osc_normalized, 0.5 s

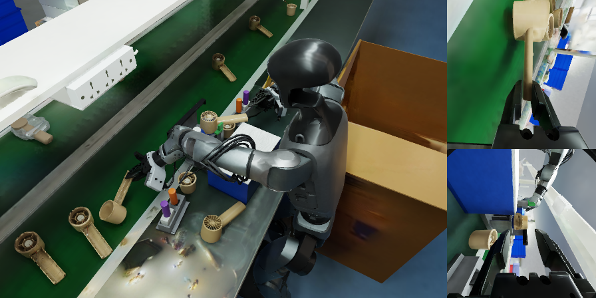R 234 -174 120, 28 96 -1, -2 1 100, 41. L 438 216 64, 62 58 -52, 37 36 85, 12. Camera -78 568 801, 33 -59 -74, -87 -48 0

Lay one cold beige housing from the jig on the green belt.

[0.000, 0.000, 0.000, 0.000, 0.000, 0.000, -0.02, 0.001, -0.004, -0.003, 0.000, 0.000, 0.000, 1.00]
